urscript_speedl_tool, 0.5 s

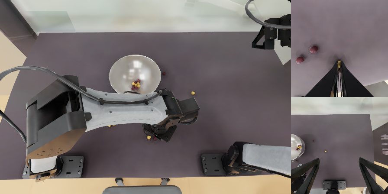R 349 306 318, -1 88 47, 100 0 2, 98. L 50 602 149, -3 100 -1, 84 2 -54, 7. Camera 617, 1 89 45, 100 -1 0

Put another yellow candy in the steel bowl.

speedl(in_tool([0.000, 0.000, 0.000, 0.00, 0.00, 0.00]), a=5) # right
rq_move(0) # right
speedl(in_tool([0.005, -0.019, -0.093, 0.01, 0.01, 0.00]), a=5) # left
rq_move(238) # left
